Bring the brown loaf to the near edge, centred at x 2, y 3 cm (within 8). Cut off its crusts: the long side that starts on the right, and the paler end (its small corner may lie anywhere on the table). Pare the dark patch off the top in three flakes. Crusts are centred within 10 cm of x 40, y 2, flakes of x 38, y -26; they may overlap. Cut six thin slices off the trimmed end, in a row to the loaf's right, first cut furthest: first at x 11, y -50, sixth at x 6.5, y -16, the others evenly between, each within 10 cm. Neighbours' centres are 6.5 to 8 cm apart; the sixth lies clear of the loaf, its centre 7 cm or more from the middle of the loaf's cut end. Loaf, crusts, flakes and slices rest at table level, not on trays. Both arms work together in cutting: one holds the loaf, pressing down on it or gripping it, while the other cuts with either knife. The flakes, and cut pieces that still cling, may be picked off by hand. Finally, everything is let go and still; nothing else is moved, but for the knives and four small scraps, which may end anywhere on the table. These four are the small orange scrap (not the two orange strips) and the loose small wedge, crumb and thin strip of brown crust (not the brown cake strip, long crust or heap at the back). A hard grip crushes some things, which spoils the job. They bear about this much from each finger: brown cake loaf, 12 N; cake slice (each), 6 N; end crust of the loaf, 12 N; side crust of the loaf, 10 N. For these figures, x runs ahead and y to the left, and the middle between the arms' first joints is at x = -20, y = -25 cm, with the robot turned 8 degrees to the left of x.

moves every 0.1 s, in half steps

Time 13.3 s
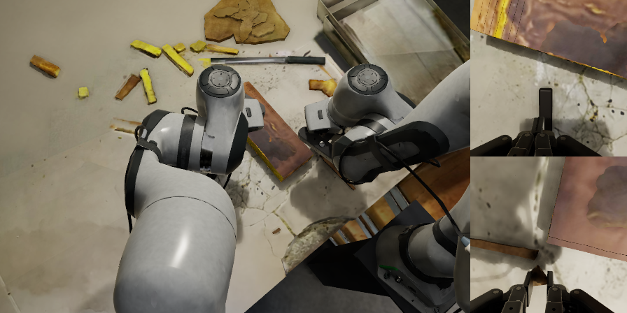C572 R563730331504600501425502566020e596569276 L490717323497600501582503442008e483588221

R494494423498528506490 L506534499498498496540
R491492402496530509490 L507542500496498495536
R486496399496528509490 L509532501498500496523
R485500403494524508490 L508520503498500496510
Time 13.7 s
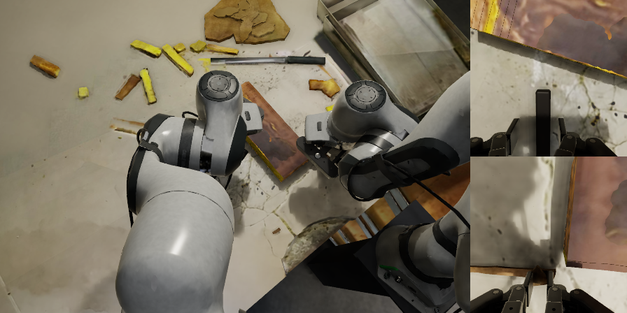C572 R563732321506600499436504576020e597569275 L491722322498600500582501442050e482590223

R488506432496516507490 L505536503
R490510454497508508490 L503560502
R490516472498506506490 L503568502
R493522481 L502570501
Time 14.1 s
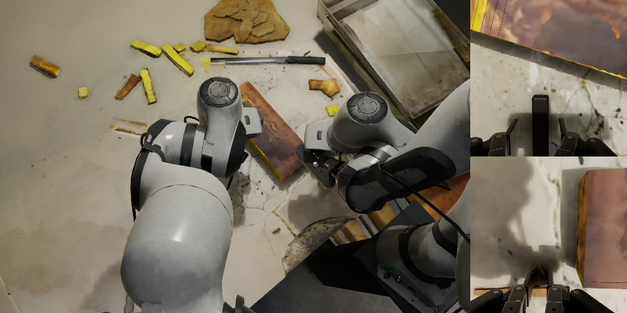C572 R561734315503600497441504580020e596569274 L491729322499600499582500442050e482593226

R502520487 L501558503
R506516492 L498544503
R528510505 L495524504
R549504516 L495510504
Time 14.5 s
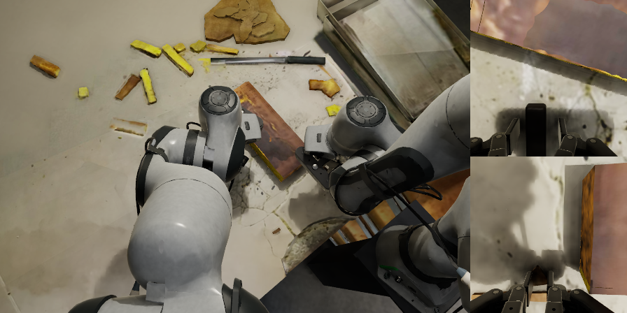C572 R562736315503600497441504581020e591570275 L492736322500600499582499442050e482597229

R570500528 L493502503
R588500535 L494498501
R593500534 L493500500501500503460
R591500530 L494500498501500503460
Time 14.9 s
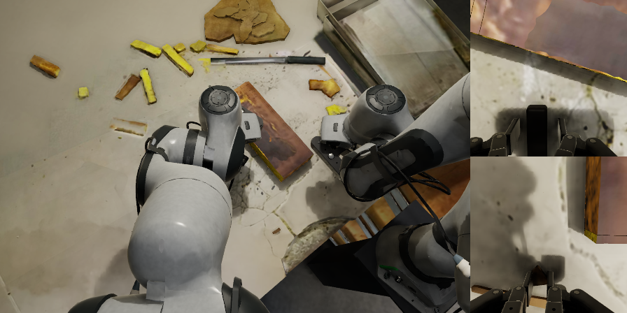C572 R574736322504600497442505581020e594570277 L492736323500600499582499442042e482597230

R588500527 L494500498501498503460
R586500526501494503490 L497500498500498500467
R585500528501494503490 L498500499500498500476
R585500528 L501500498500500500476
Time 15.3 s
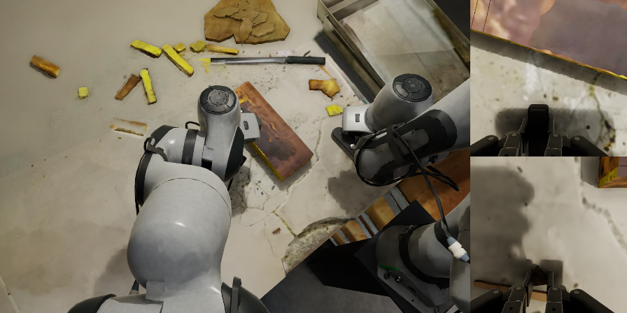C572 R585736327503600497441504580020e597570279 L491736323500600499582500442025e482597230

R560500518501498503516 L501500498500500500476
R534500511502498501516
R514500504500498500516
R504502501500498500506
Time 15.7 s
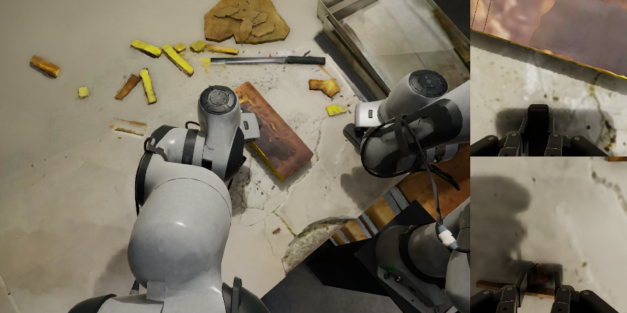C572 R592736329502600497441504580036e599570280 L491736323500600500582500442025e482597230

hold
L502500497
L502500497
L502500497
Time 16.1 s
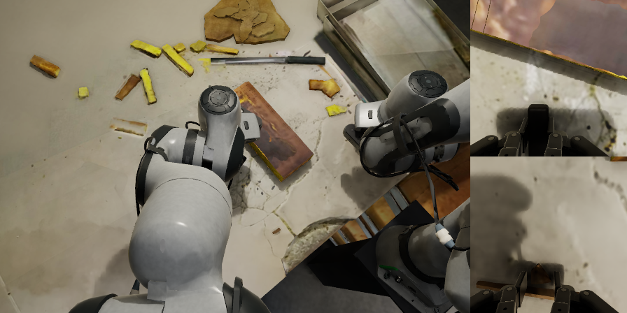C572 R592736329502600497440504580036e598570280 L491736323500600500582500442025e482597230

L502500497
L502500497
L502500497
L502474497
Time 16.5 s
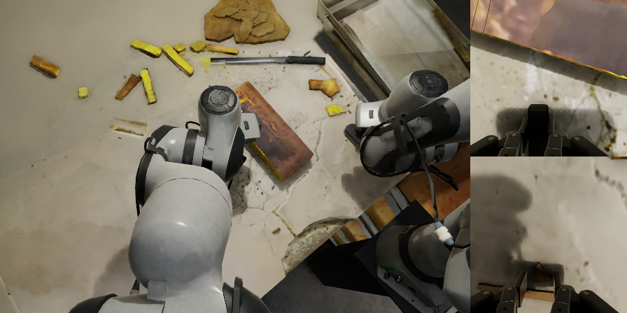C572 R592736329502600497440504580036e598570280 L491736323500600500582500442025e482597229

L502448497
R487464506 L502424497
R477428513 L502402494
R451400523500506500540e663486400 L501390491
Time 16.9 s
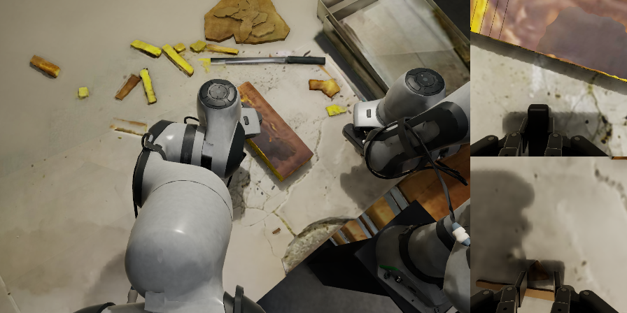C572 R592735330505600496438506578037e601570279 L490729324499600500582501443025e482594227

R425374529501514506540e675488383 L501388488
R408378537505522511540 L498400484
R401400532507524512539 L495416482
R405432523507526507526 L492426480
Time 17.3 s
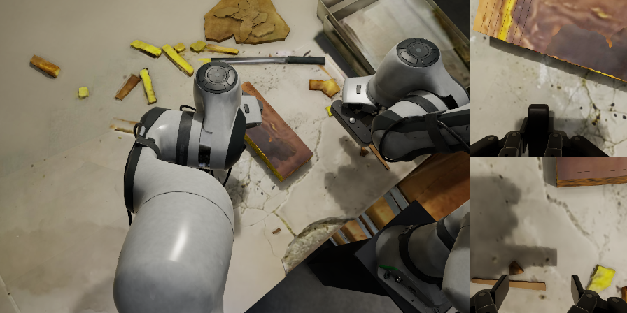C572 R580720337502600498446502584083e615568269 L490716325498600501583502444025e483589222

R433464506503520502513 L493448481
R431476506500520500500 L489452481495498489490
R426478510497524501500 L483450482493494481490
R413476521498526499500 L479444481492490476490
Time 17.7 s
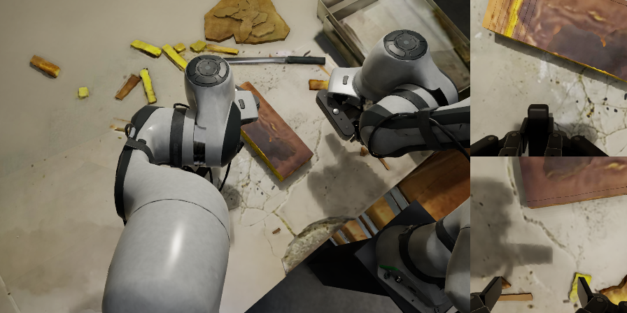C572 R570716339499600500453500588090e615568268 L489711323501600499584499446025e482587219

R434484519499520497500 L482452488493494481490
R435492521499520494500 L482448491495492479490
R431496524499522494500 L486446493492490476490
R421496529497524493500 L484440494491486470490
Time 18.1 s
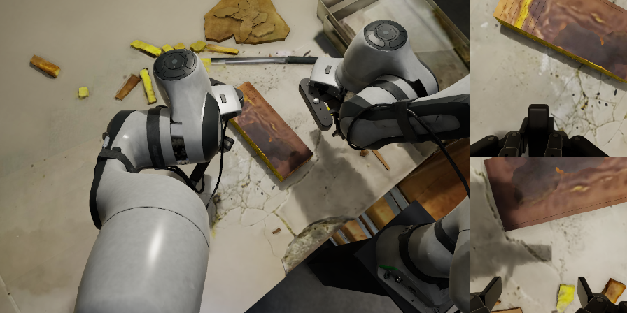C572 R558713342497600501462498593090e609568271 L485706321512599496588488454025e479585217

R438498524497520493500 L485448497494492477490
R434500526498520492500 L479448498495492475490
R431502528497520493500 L481448497495490472490
R418502532497524493500 L479444495494486469490
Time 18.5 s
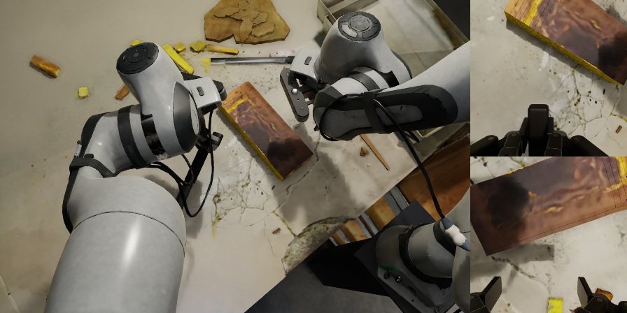C572 R547713346497600500470499595090e600568274 L481702320523597494589476462025e475585216

R437502525497518493500 L481450499497492476490
R435504529498518492500 L478448500495492475490
R431506528499520494500 L479444498495490472490
R418504532499524494500 L478440497494486469490
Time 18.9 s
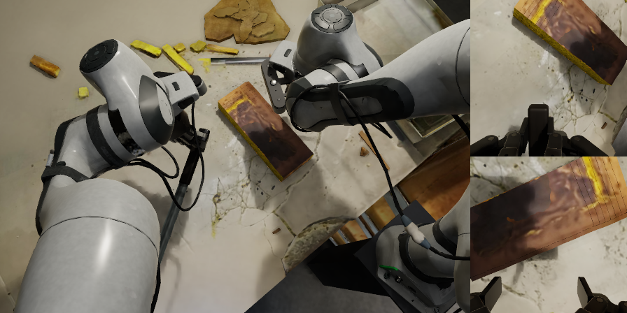C572 R538713350498600500476499597090e591570276 L477698319532594493589467469025e472584215

R437502525499520494500 L482450502497490476490
R433502528499520494500 L479450503498490474490
R428502531499522494500 L480450501497490472490
R417500534499524494500 L476446500495488468490
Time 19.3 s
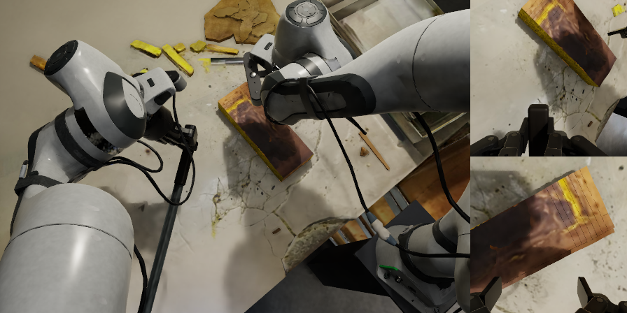C572 R528714353498600501484499599090e582573278 L474693318543590493588457478025e469584214

R436500527499518494500 L479454503498492474490
R435502529499518494500 L475454505498490474490
R438502528499520494500 L480458508498490474490
R437498530498520496500 L480458508497490472490
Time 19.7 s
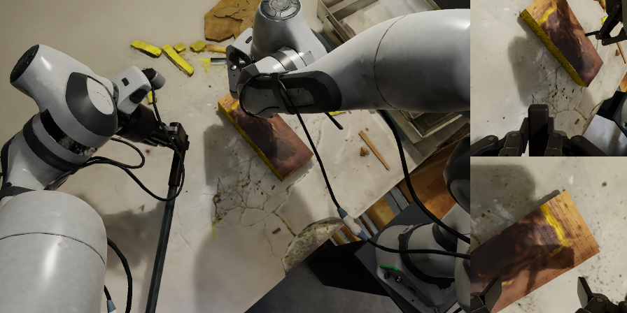C572 R517714358498600500493500600090e573577280 L469688316553584494583446487025e465585213

R441496528499518494500 L479462510498492474490
R453496524499516494500 L482466512499494480490
R472496517499512494500 L482466512499492480490
R486496510499510497500 L485466512499492480490
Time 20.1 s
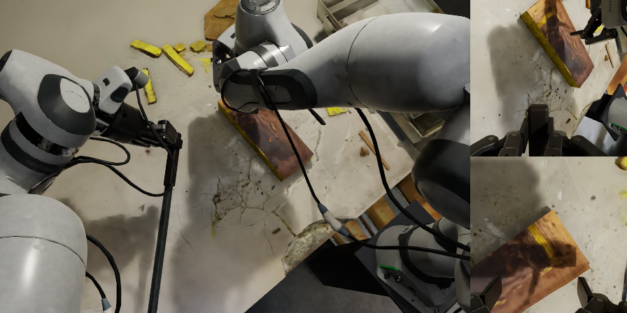C572 R510715360499600500497500600090e567580281 L467685315559580496580441492025e462586213

R496494507499508497500 L484464509499492480490
R501490503499508497500 L483466508499492480490
R501488503499508497500 L484466509498492482490
R501488503499508497500 L484466509498492482490
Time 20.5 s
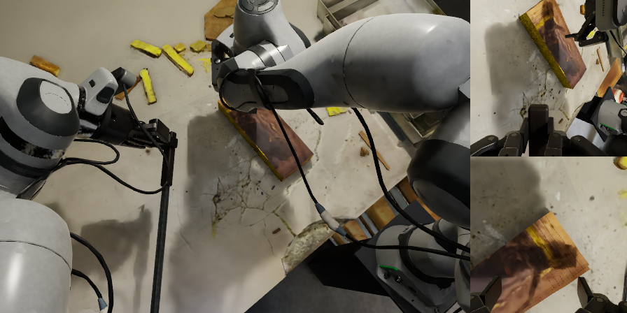C572 R509715361499600500498500600090e566581281 L465683315565576497576435496025e460586213

R501490503 L483468510498492482490
R502492504 L488470511498494484490
R503494502 L489474512499496487490
L494478513499498490490
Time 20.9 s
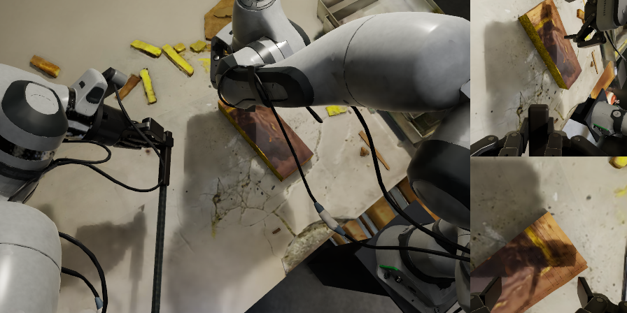C572 R509714361500600499501501600090e566581281 L463681315568573498573432499025e459587213

L497478512500500493490
L498480511500500493490
L498480511500500493490
L498482511500500493490
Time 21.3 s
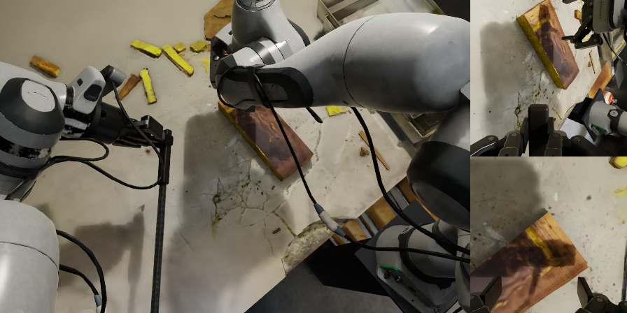C572 R509714361500600499501501600090e566581281 L463680315569572498572431499025e458587213

R504502501 L497488508
L498496506
hold
L504500501
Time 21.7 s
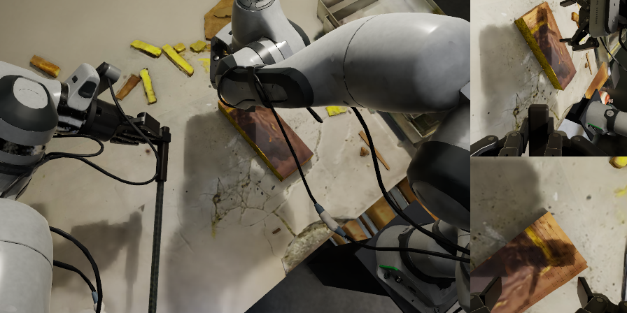C572 R509714361500600500501500600090e566581281 L462679316571571498571429499025e457589214

L506500499
L504498498
hold
hold
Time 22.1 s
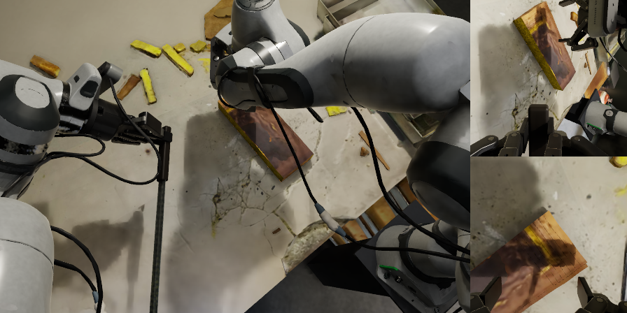C572 R509714361500600500501500600090e566581281 L463679317571570498570429499025e457589214

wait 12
L499502497
L499502497
R474504502 L499502497
R447510503 L499502497
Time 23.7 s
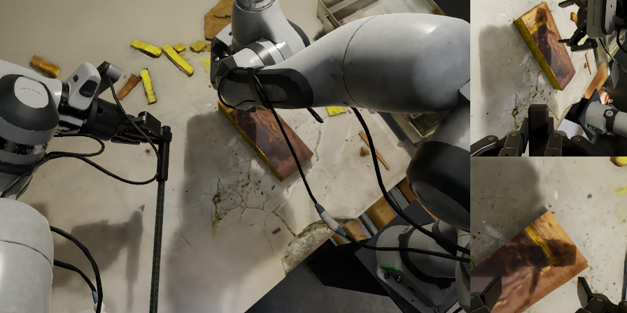C572 R509714361501600500501500600090e566581281 L462678316571571498571429499025e457588214

R423516506 L499502497
R406522511
R399528514
R397532513
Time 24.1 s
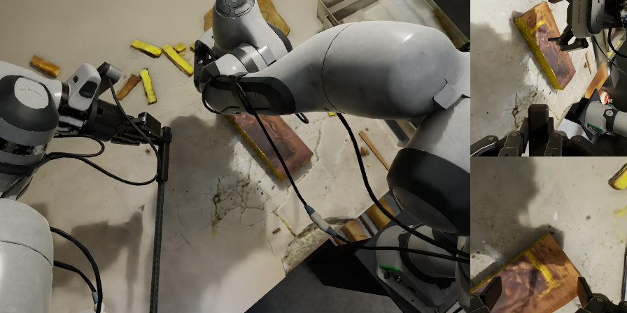C572 R499715361500600502500498600090e561584281 L462679316571570498570429500025e457588214

R423528511
R446520509
R468536505493502503500
R477552502493502503500
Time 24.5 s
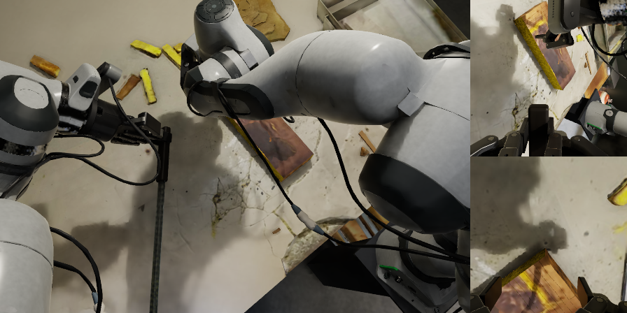C572 R493719362502600502500498600090e556589283 L462678316571571498571429500025e457588214

R481568499493502503500
R479580503494502506500
R483574503496500507500
R491562503496498507500
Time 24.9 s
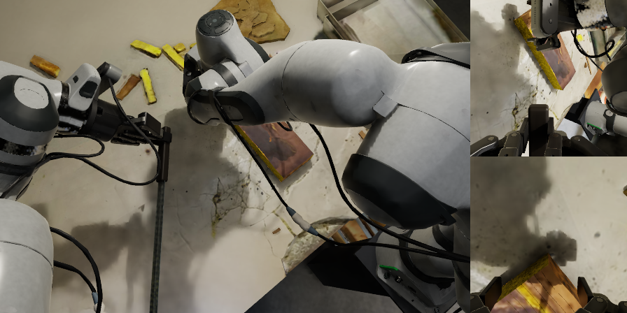C572 R493728361503600502501498600090e552592284 L462678316571571498571429500025e457588214

R499540502496498507500
R506522499496498507500
R516510498496504507500
R527506496496508507500
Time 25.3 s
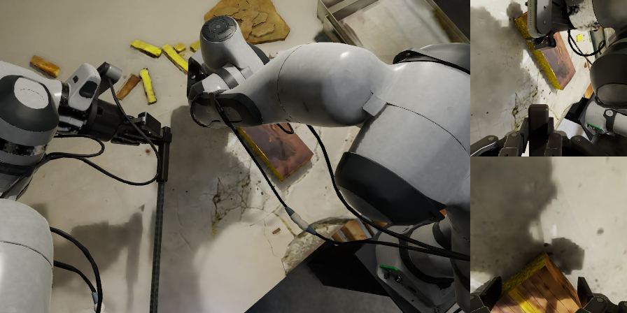C572 R496733362503600502502498600090e551594286 L462678316571571498571429500025e457588214

R542504499496518507500
R558500503496528507500
R572498505496538507500
R579496500494542506500
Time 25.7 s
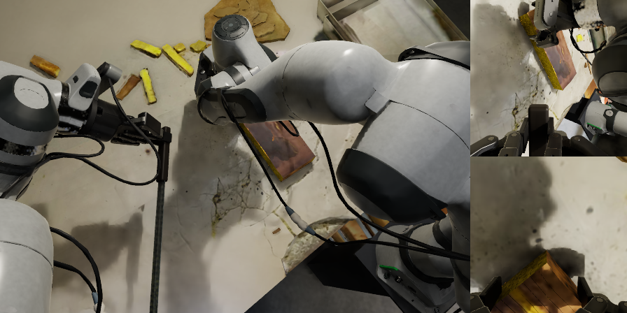C572 R501734364502600502513497599090e552594286 L462678316571571498571429500025e457588214

R581494494494544506500
R578492487494546506500
R575492481494546506500
R573492474496546507500
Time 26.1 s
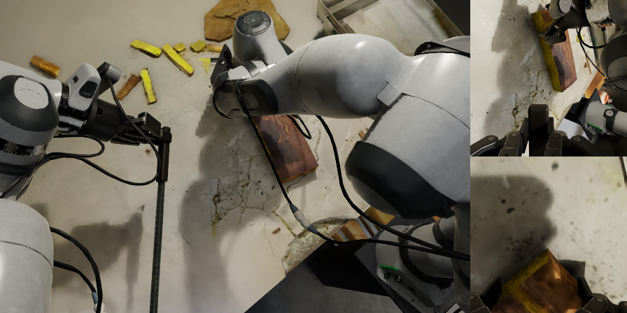C572 R513734366503600502536497593090e555591286 L462678316571571498571429500025e457588214

R570492467496546507500e542462492
R569492462496546507500e543460490
R569492455493546507500
R568490452493546507500
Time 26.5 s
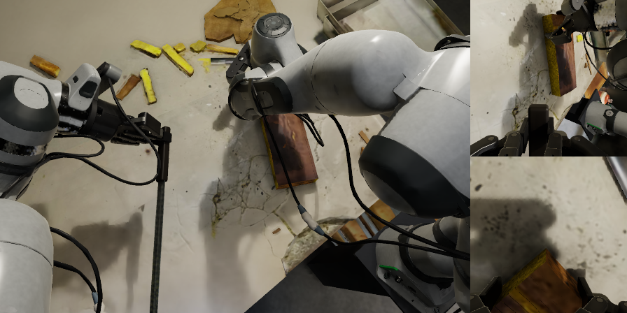C572 R523734365503600502556496583090e558588286 L462678316571571498571429500025e457588214

R566490448494546508500
R565490447494546508500
R561490442494546508500 L518502509
R557488437496546507500 L535502519
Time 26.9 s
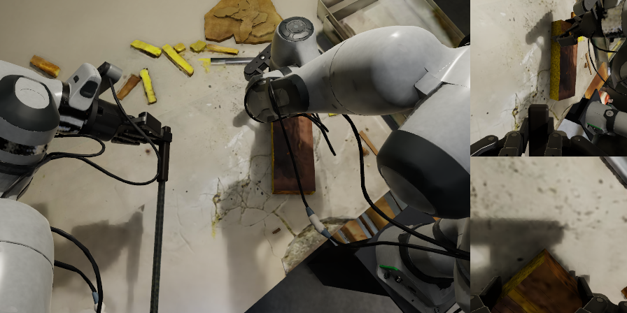C572 R534734362503600502573497569090e562585285 L463679317571571498571429499025e457588214

R553488432496546507500 L552500527
R548488429496546507500 L561500534
R544490424496546509500 L564498538
R542488422496546509500 L563496540498494496490
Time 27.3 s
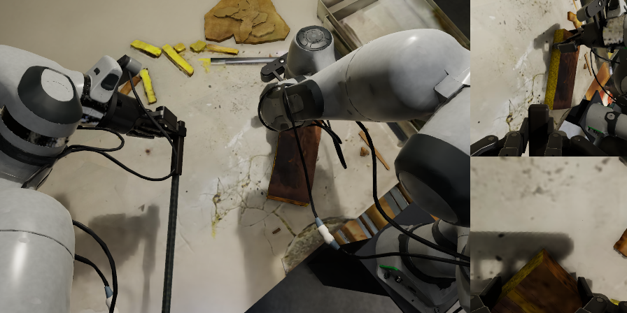C572 R541734357504600502584496553090e565582282 L470679320569572497572431497025e460588215

R539488420496546509500 L561496541498494496490
R536488418496546509500 L561498541498494496490
R521488432496534509500 L544500532498494496490
R515488435496532509500 L541500532497494493490
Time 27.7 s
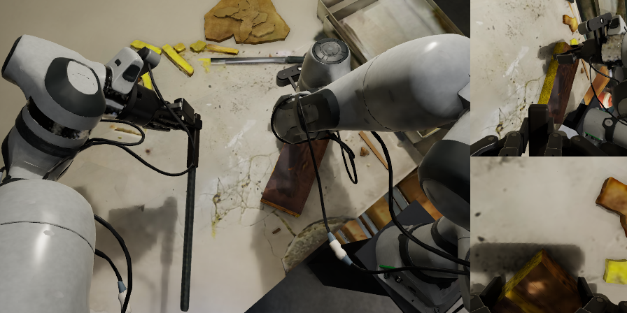C572 R549734349504600502594496533090e569578279 L479679324569573498573431497025e462588217

R510488439496530509500 L537500532497494493490
R508488441496530509500 L535500533497494493490
R502488451496522509500 L528500531497496493490
R498488453496520509500 L521498526497496493490
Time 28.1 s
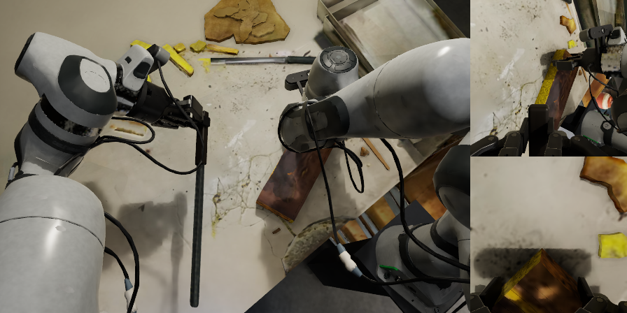C572 R552734345504600501597496523090e571577277 L483679325569573498573431497025e463589217

R496488456496518509500 L512496525497496493490
R495488458496518509500 L508494524497494493490
R495488458496518509500 L506494523499494494490
R495488458496518509500 L506494523499494494490
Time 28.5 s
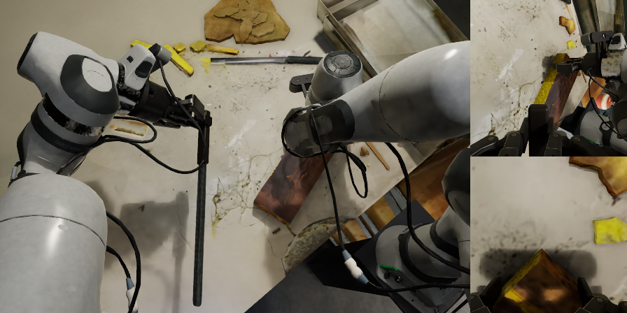C572 R554734342504600501599496515090e573576276 L484679326569572498572431498025e463589218

R493488457498516511500 L505496521498496496490
R491488460498514511500 L502498516
R489490466496510509500 L499498509
R487490469496508509500
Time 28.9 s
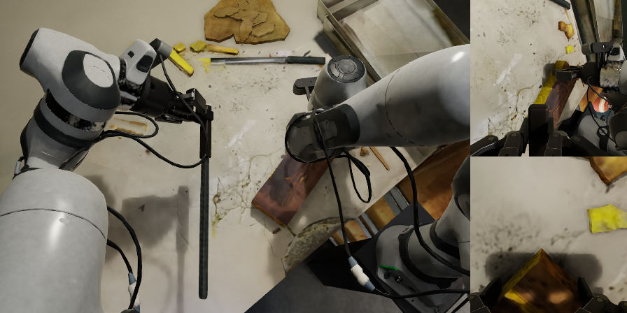C572 R555734339504600501599496510090e574575275 L484679329570571499571430500025e463591219

R485490476496506509500 L498498496
R484488477496504509500 L498496492
R484488477496504509500 L501496491
R484488477496504509500 L500496493
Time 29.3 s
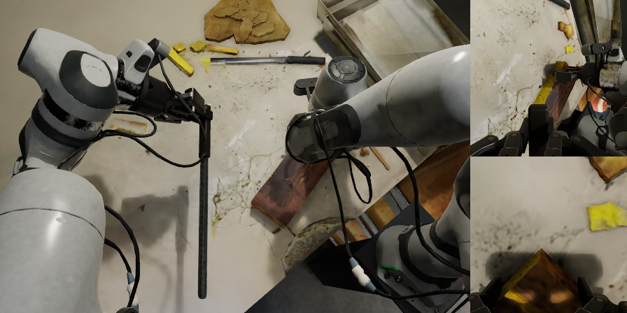C572 R555734339504600501599496510090e575575275 L484679329571571499571429500025e462591220

R485488480496504509500 L502498494
R486490486497502508500 L501498496
R488494492 L501498496
R494496498 L501498496
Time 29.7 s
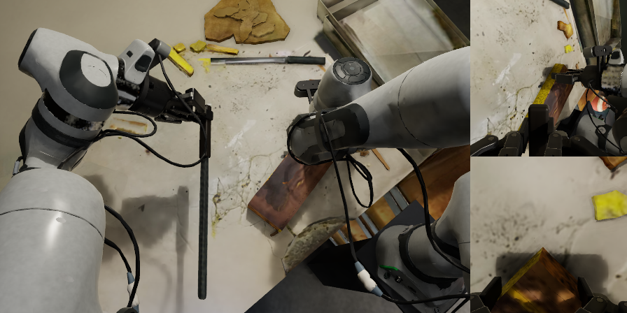C572 R553733336500600500600500508090e578573274 L484679329571571499571429500025e462591220

R499500504 L498498496
R501502506 L498500496
R503502507 L498500496
R503502507 L498500496
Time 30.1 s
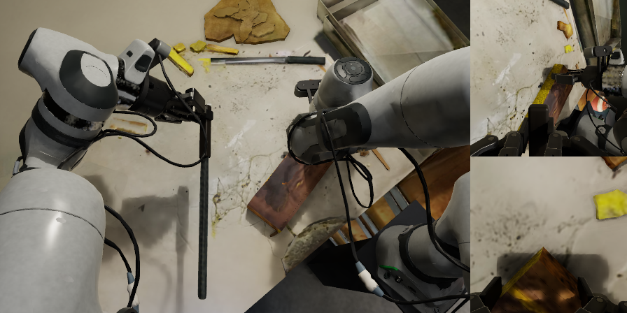C572 R553732336499600499600501508090e579573274 L484679329571571499571429500025e462591220

R503502507 L498500496
R503502507 L499500494
R503502507 L499502494
R503502507 L499502494
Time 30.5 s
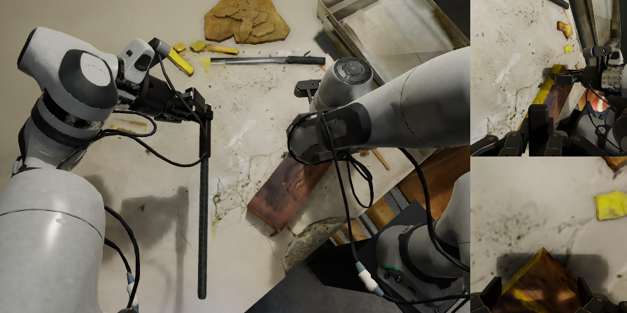C572 R553732336499600499600501508090e579573274 L484678329571571499571429499025e462591219

R501502506 L499504494
R501502506 L499504494
R501502506 L498504496
R501502506 L499502497
R501504506
R502504504
R502504504
R503504502
R503504502
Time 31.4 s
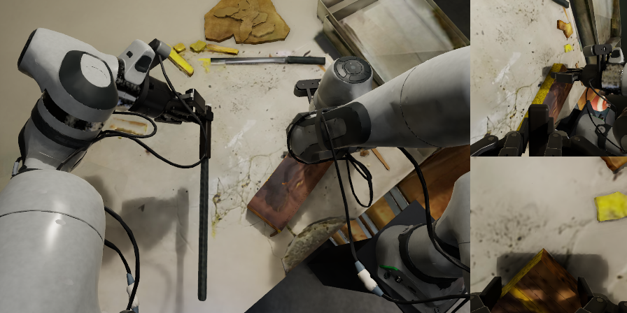C572 R552732336499600499600501508090e579573274 L484678328571571499571429500025e462590219

R503504502
R503504502
hold
hold
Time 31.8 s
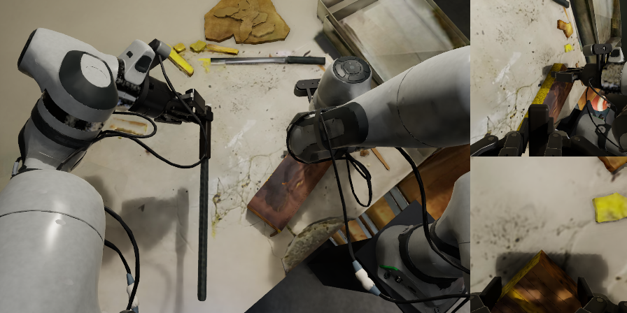C572 R553733336500600500600500508090e578573275 L484678328571571499571429500025e462590219

hold
hold
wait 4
R499476512
R498454521
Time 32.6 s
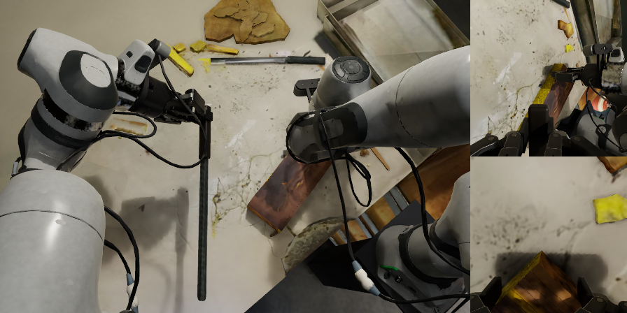C572 R553732338501600500600499509090e579573275 L484678328570571499571430500025e462590219

R497418515
R491388496
R477392448493492510480e766468512
R469402409491482513480e772480504
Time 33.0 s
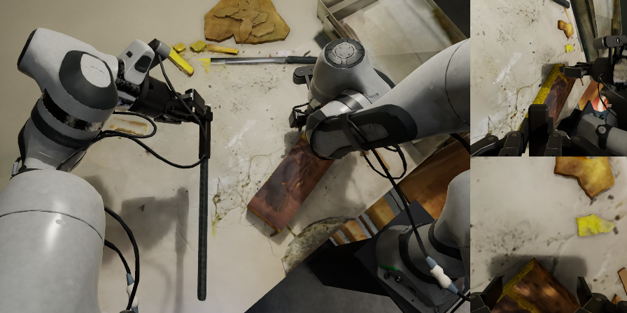C572 R555723341509600502599491513080e592570275 L484678328570571499571430500025e462590219

R471422411492482519482e730492498
R471446399494478520500
R478472393494474516500
R481488391496472509500
